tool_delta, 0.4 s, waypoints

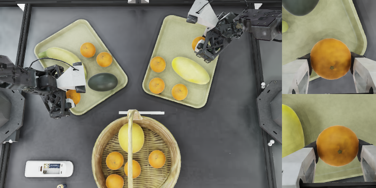R 177 776 385, -31 94 15, 48 2 88, 47. L -238 798 215, 22 97 5, 21 0 -98, 46. Camera 839, -2 96 27, 100 2 0

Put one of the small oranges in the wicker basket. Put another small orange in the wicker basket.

R519385429508510482495 L551565454495509517494
